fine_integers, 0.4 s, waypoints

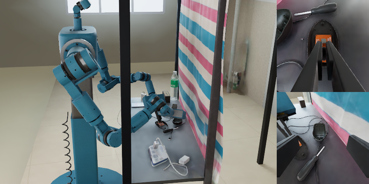R 545 -96 118, 42 78 -47, 88 -47 0, 72. L 474 42 39, 17 -68 -71, -97 -25 1, 5. Camera 87 -1768 890, 13 93 -34, 99 -14 0
54452,-9636,11836,-19868,-11842,-11957,7200,47437,4193,3888,20120,-15497,8080,521

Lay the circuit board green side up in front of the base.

54205,-9828,12314,-19851,-11836,-11883,7200,47540,4168,6139,20107,-15524,8103,0
